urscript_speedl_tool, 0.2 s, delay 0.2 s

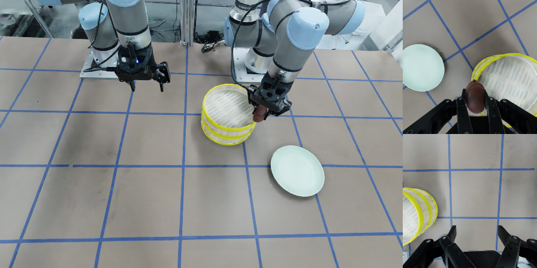R -143 496 445, 1 100 -1, -100 1 -2, 87. L 234 534 394, 0 100 -1, -86 1 52, 37. Camera 708, 5 87 50, 100 -6 0

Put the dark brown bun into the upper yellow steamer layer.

speedl(in_tool([0.003, 0.030, -0.006, 0.00, 0.00, 0.00]), a=5) # right
rq_move(1) # right
speedl(in_tool([-0.008, 0.061, -0.001, 0.00, 0.00, 0.00]), a=5) # left
rq_move(148) # left
